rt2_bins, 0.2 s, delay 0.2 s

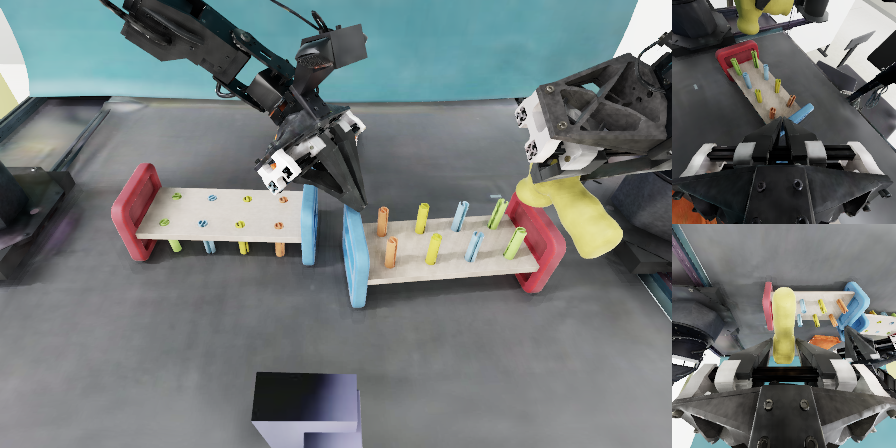R -106 -215 187, 43 5 -90, -8 100 1, 37. L -53 -34 107, -51 -63 -58, -83 54 14, 0. Camera -392 7 398, 72 -3 -70, -3 -100 2

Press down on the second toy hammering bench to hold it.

0 128 128 128 128 128 128 255 128 128 128 127 128 128 255
